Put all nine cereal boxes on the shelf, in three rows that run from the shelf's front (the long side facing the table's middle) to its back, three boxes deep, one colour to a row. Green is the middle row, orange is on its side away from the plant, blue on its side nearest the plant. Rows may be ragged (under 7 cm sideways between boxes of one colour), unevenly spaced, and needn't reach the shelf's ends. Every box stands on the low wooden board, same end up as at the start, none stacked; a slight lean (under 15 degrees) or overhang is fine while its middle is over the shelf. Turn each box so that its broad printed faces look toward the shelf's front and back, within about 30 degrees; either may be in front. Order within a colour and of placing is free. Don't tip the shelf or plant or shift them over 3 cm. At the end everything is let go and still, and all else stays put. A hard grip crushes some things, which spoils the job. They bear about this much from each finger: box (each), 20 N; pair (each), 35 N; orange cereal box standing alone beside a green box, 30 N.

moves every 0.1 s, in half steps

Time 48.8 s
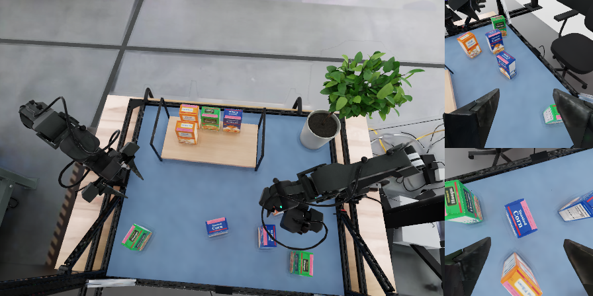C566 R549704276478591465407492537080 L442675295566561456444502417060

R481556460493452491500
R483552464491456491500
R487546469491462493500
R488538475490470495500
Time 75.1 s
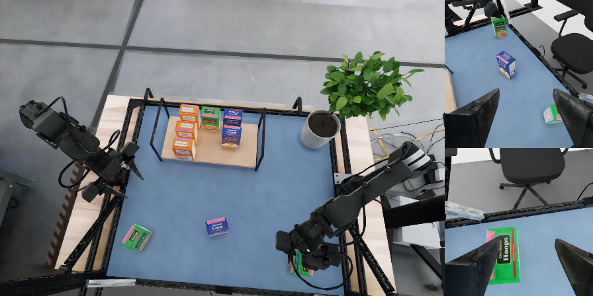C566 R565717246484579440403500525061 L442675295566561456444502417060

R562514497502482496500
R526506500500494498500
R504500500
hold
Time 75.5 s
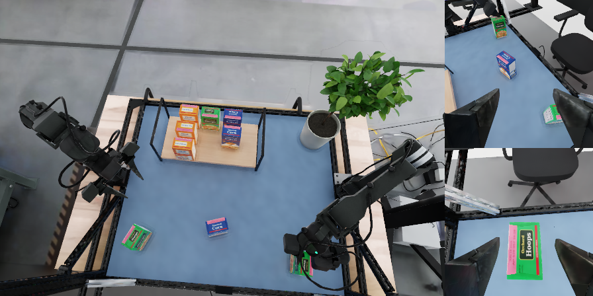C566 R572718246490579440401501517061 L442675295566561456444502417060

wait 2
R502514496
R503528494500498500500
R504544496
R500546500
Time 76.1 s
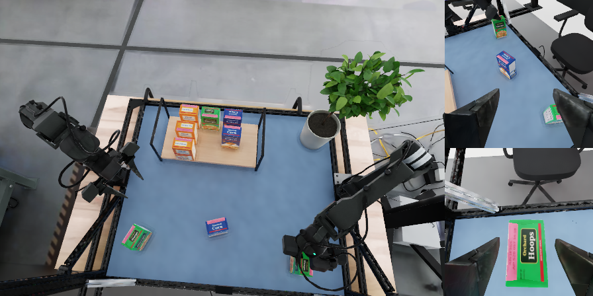C566 R573724245491579440401501517061 L442675295566561456444502417060

R502542500
R502534500
R500524500500500500494
R502518500500500500494
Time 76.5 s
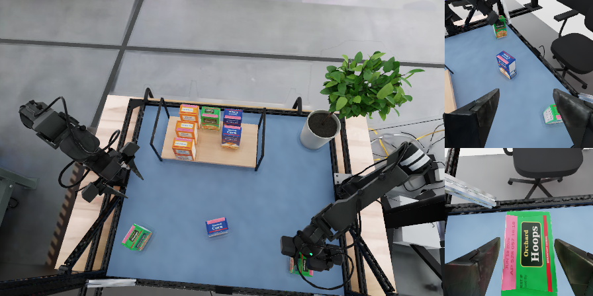C566 R573729245491579440401501517059 L442675295566561456444502417060

R502510502500500500487
R502508502502500498487
R500502500502500500487
R502500500500500500491
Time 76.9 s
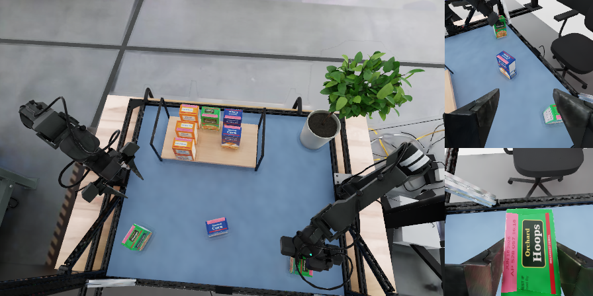C566 R573731245491579440401501517042 L442675295566561456444502417060

R502486502500500500494
R500474502
R500462500
R500460498
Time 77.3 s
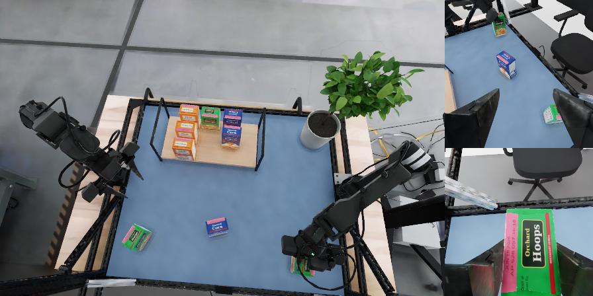C566 R573725245491580440401501517040 L442675295566561456444502417060

R500476500
R500492500
hold
hold
R494496499
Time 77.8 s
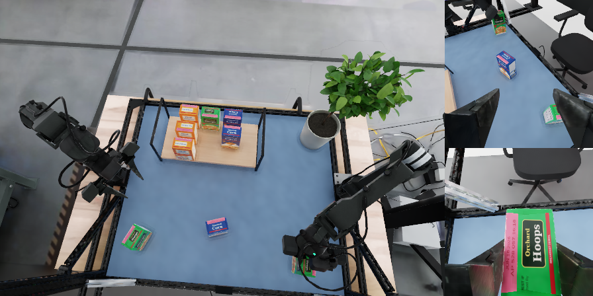C566 R573723245491579440401501517040 L442675295566561456444502417060

R472482502500508500500
R441466509500518502500
R412452514498526504500
R393442527498532504500
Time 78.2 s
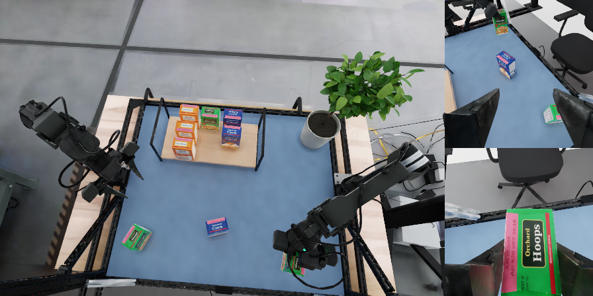C566 R560716247482579441404500529040 L442675295566561456444502417060

R378434542500536502500
R373426555500540502500
R369428571498542504500
R376426582498542504500
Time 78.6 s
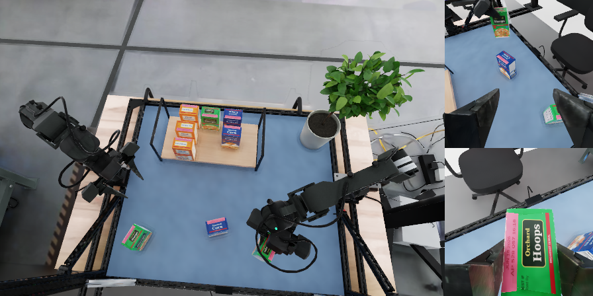C566 R538704257467578447414499551040 L442675295566561456444502417060

R386432590500542504500
R401436594500540504500
R420448591498536502500
R437456583498528502500
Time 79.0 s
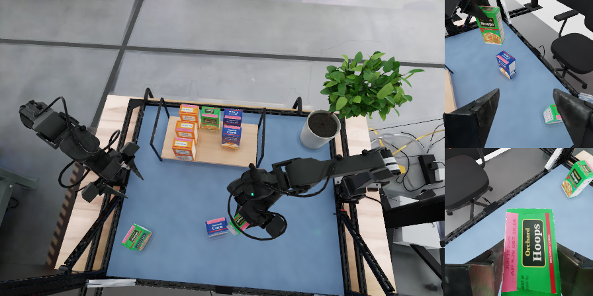C566 R516691277451576458433497574040 L442675295566561456444502417060

R454468562500522502500
R475482538500512502500
R491492513
R497500506
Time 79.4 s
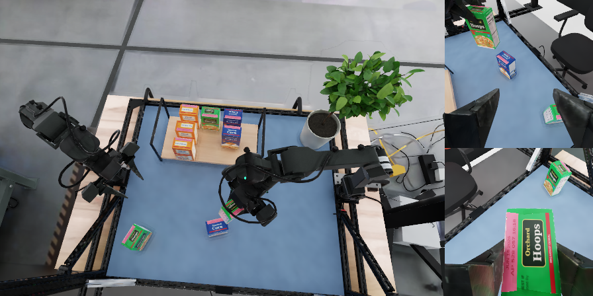C566 R511687284447576462439497579040 L442675295566561456444502417060

hold
hold
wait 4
R482510523500510498500
R434532591500536496500
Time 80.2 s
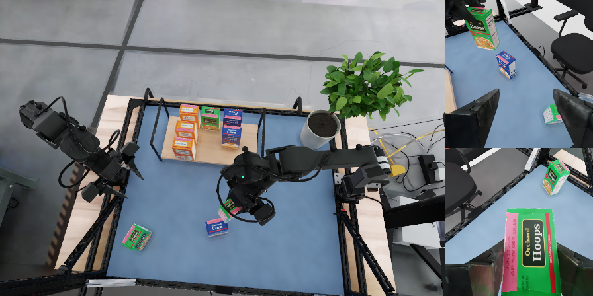C566 R508689287446576464443498582040 L442675295566561456444502417060

R388564677499564494500
R376588752499584494500
R401600780497588494500
R441592758496578496500
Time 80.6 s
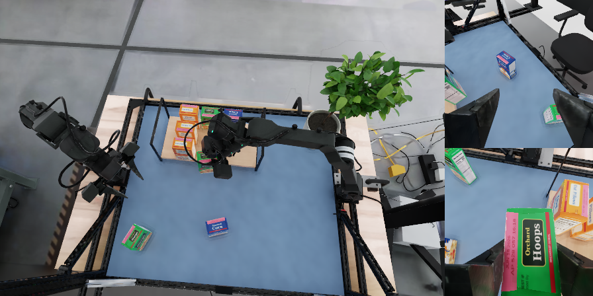C566 R488707336439579497494500600040 L442675295566561456444502417060

R473564672498550498500
R490526569500520500500
R497502510
R498496496
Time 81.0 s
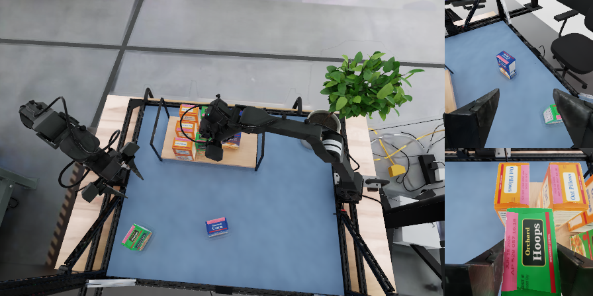C566 R486713351440580506510500600040 L442675295566561456444502417060

R500496500
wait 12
R502506522
R502510542
R503510552
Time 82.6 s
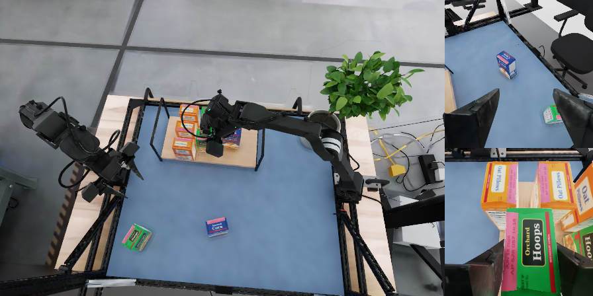C566 R487714356440580506510500599040 L442675295566561456444502417060

R504510545
R503508540
R503510540
R502514524
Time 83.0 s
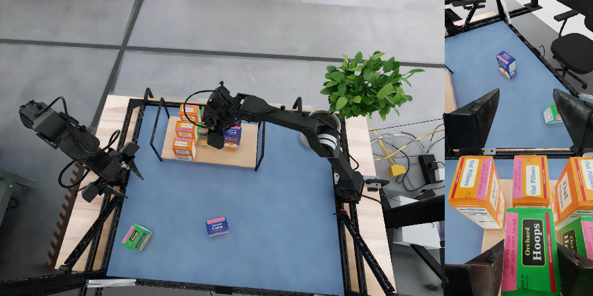C566 R487716363440580506510501600040 L442675295566561456444502417060

R501512510
R498516498
R500510500
R500508500
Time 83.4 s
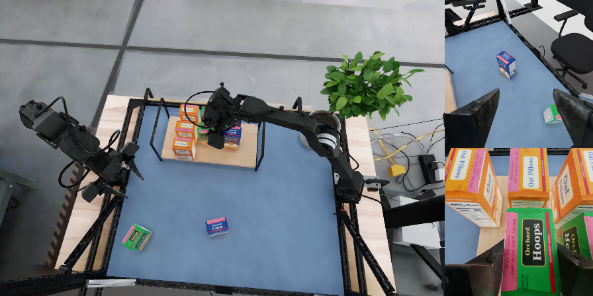C566 R487719364440580505510501600040 L442675295566561456444502417060

R500506500
R498502500500500502514
R500500500500500500514
R500470500502500504509
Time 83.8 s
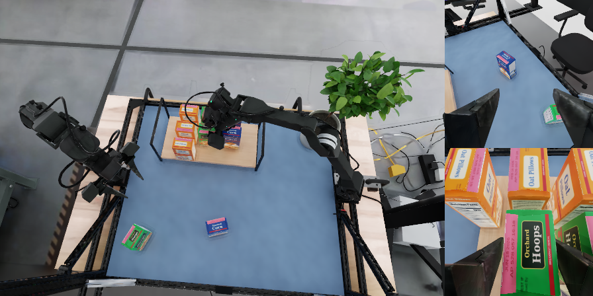C566 R487719364439579506510500600052 L442675295566561456444502417060

R500438502503500510500
R500412500508500519508
R500400500510500523508
R500436500507500515506
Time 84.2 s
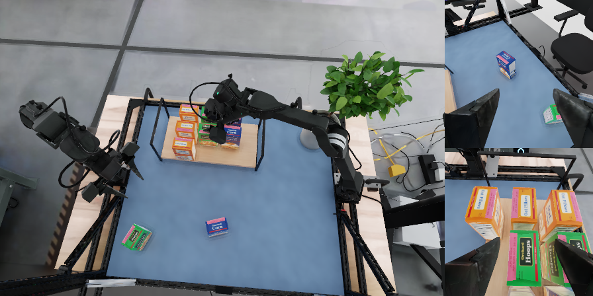C566 R487702365430571509510497599060 L442675295566561456444502417060

R500478500
hold
hold
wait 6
R495504486
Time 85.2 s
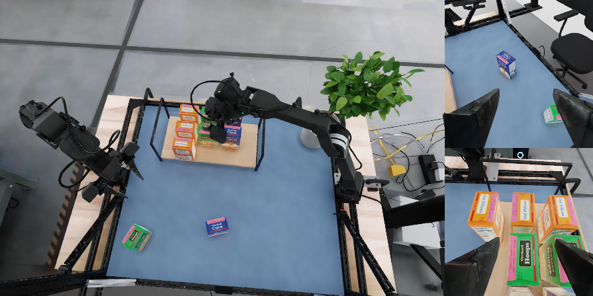C566 R487701365430570510510496599061 L442675295566561456444502417060

R489508445496496496500
R482522388493490491500
R480528336493482487500
R489540300493480483500
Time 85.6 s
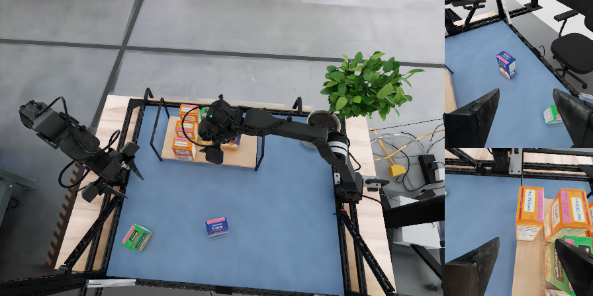C566 R484705345433575503503499600061 L442675295566561456444502417060

R507540284496478482500
R525540277498478480500
R543540285500478480500
R555534306501480484500
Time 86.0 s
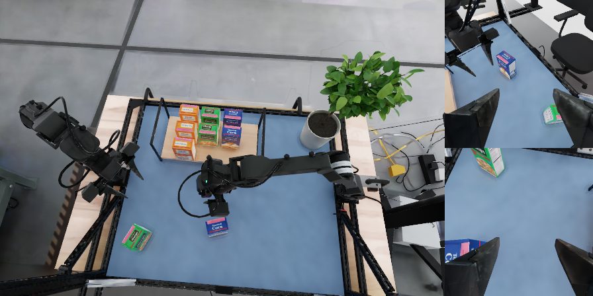C566 R488714301445583492487501599061 L442675295566561456444502417060

R558532342503484486500
R550522382505488490500
R534512431503492494500
R516504473
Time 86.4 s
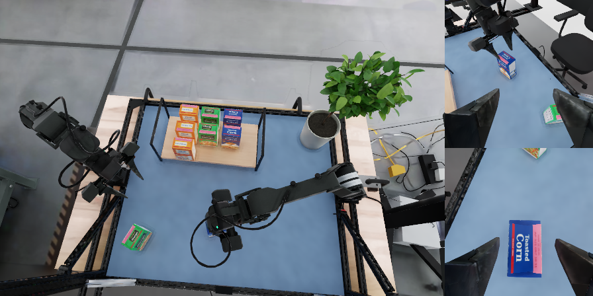C566 R498718276452587489478500598061 L442675295566561456444502417060

R502500498
R500496502
hold
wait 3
R498514498
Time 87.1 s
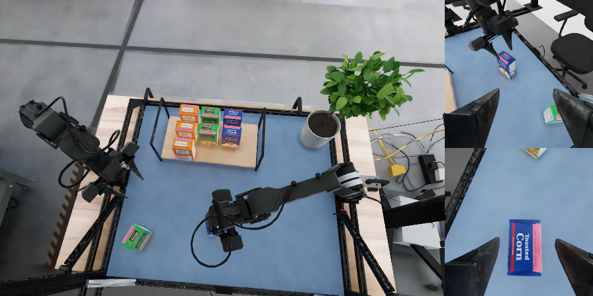C566 R498718276452587489478500598061 L442675295566561456444502417060

R498530496
R500542498
R500546498
R498540500
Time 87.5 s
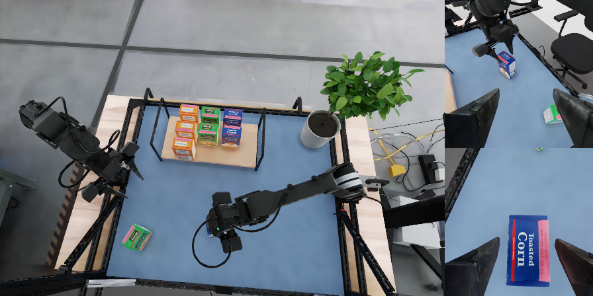C566 R498726275452587489478500598061 L442675295566561456444502417060

R498536498
R498524500500498500494
R500516500500498500494
R502510500500500500487
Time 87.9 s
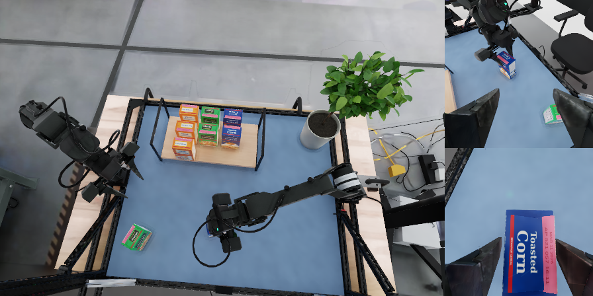C566 R498730275452587489478500597056 L442675295566561456444502417060

R500506500500500500487
R498502500500500500487
R500500498502500500490
R500484500502500500493
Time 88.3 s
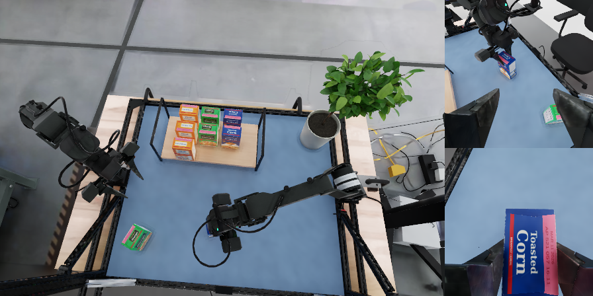C566 R498730275452587489478500597041 L442675295566561456444502417060

R500472500
R500460500
R500460502
R500476500
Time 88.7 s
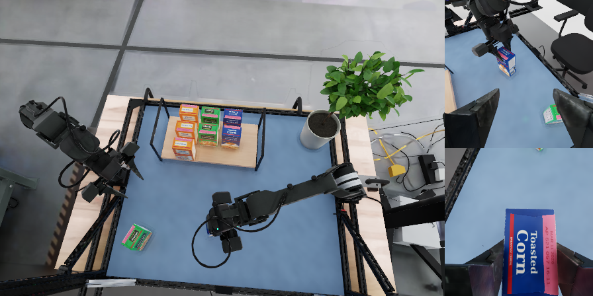C566 R498724275453587489478500597040 L442675295566561456444502417060

R498490500500500500507
hold
hold
hold
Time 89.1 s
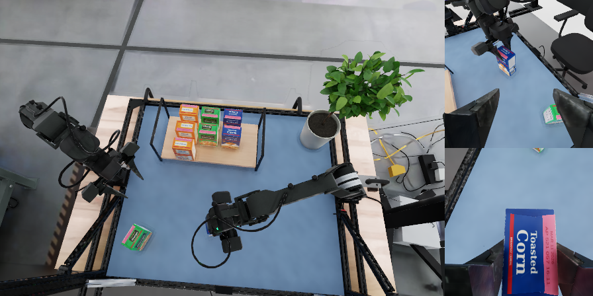C566 R498723275453587489478500597040 L442675295566561456444502417060

hold
R498498520500502500500
R492488574500510500500
R492480642500518500500
R499470697500526500500
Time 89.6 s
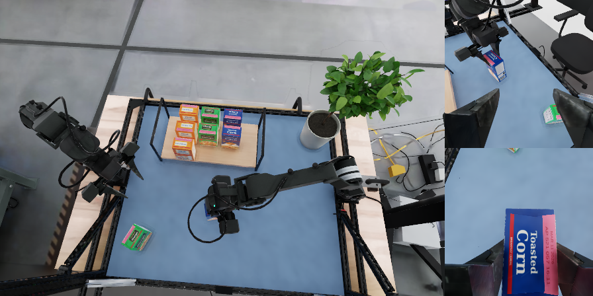C566 R497721289452587492484500599040 L442675295566561456444502417060

R519470722500530500500
R539472724502530500500
R553474697500526500500
R553478653500522500500
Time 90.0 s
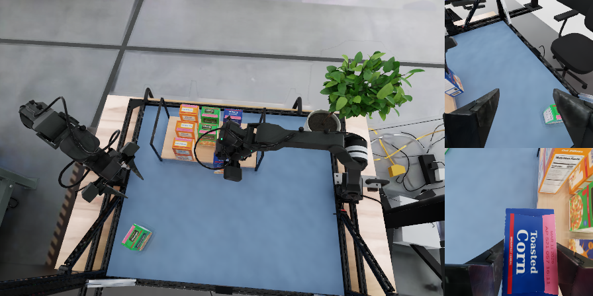C566 R505715336451587503506500600040 L442675295566561456444502417060

R538488594500514500500
R517494536
R504498504
hold
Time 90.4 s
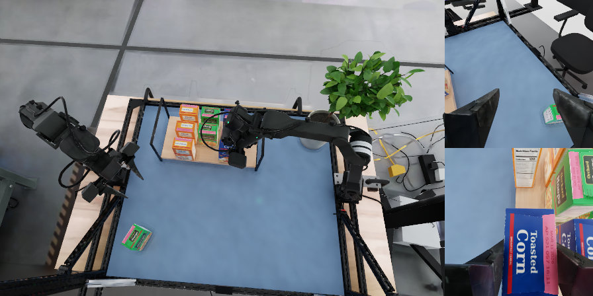C566 R508714344451587505510500599040 L442675295566561456444502417060

hold
hold
R500510500
R500524500
R502526500
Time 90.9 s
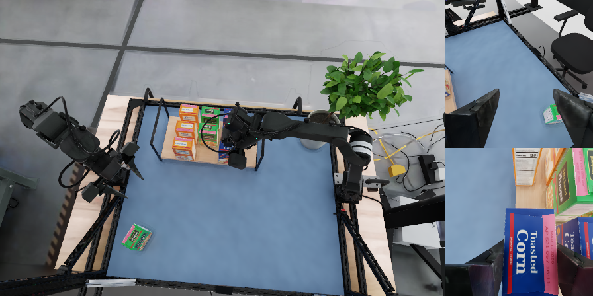C566 R508716344451587505510500599040 L442675295566561456444502417060

R500522500
R500516500
R500512500
R500510500
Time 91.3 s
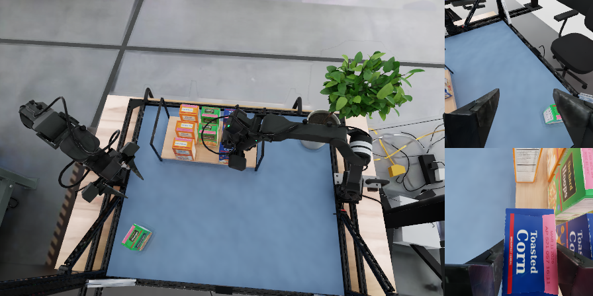C566 R508719344451587505510500599040 L442675295566561456444502417060

R500508500
R500502502500500500514
R500502500500500500513
R500484500500500500509
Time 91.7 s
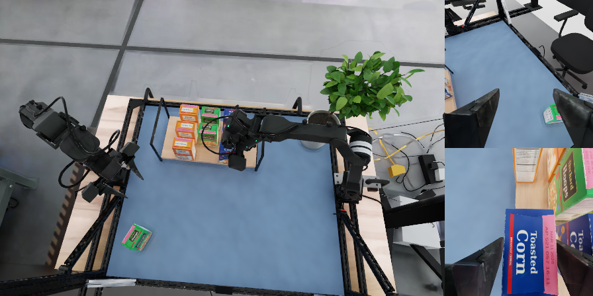C566 R508719344451587505510500599052 L442675295566561456444502417060

R500468500
R500442500500500500509
R502424498500500500509
R500446498500500500505
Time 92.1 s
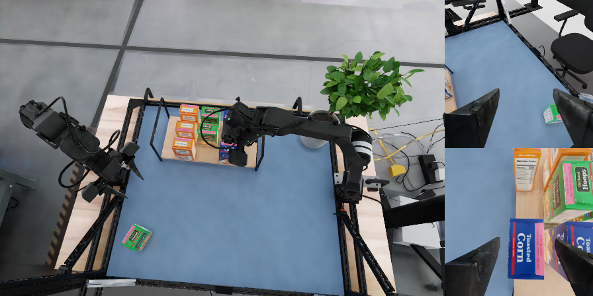C566 R508708344451587505510500599060 L442675295566561456444502417060

R500482500
hold
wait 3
R504496496
R513480491502500504500
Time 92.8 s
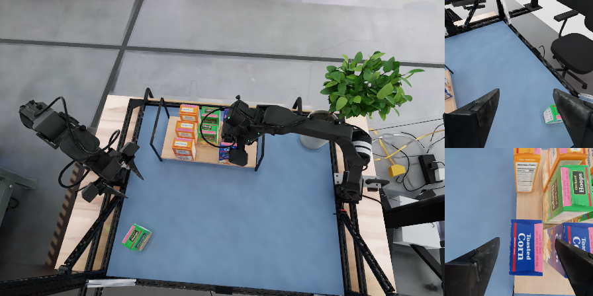C566 R509706343451587505510500600060 L442675295566561456444502417060

R526462480501500506500
R541448469501498508500
R554434461501498510500
R568430454503498512500
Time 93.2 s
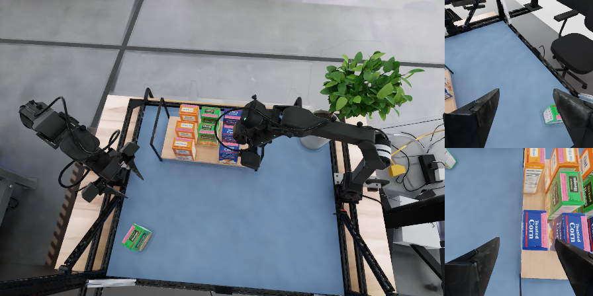C566 R518695337446584505509500600060 L442675295566561456444502417060

R581428449503500514500
R591430446503498514500
R599436446503498516500
R607446451501498516500
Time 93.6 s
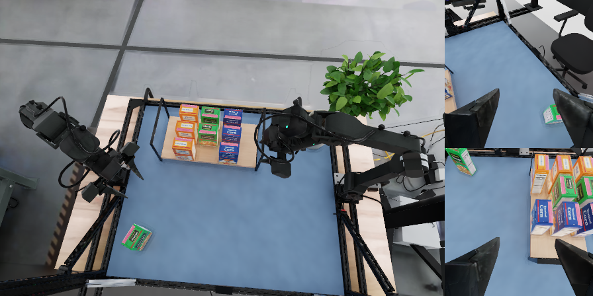C566 R536681326437577506508498600060 L442675295566561456444502417060

R608456455501498516500
R606470459501498516500
R602484463501498516500
R593490470499498514500
